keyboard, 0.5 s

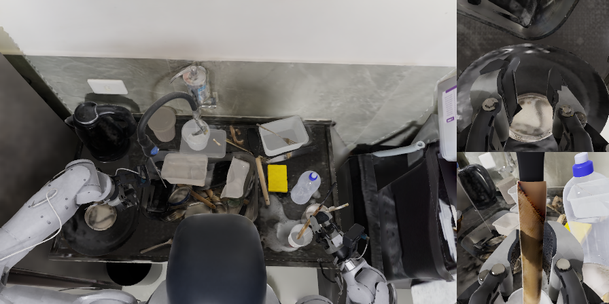R 270 980 232, -56 -13 82, 76 31 57, 21. L -324 1039 300, 23 97 9, 38 -1 -93, 24. Camera 1173, 0 91 42, 100 0 0

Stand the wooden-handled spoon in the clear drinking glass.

R> a3 f38 s6 k1 e1 x21
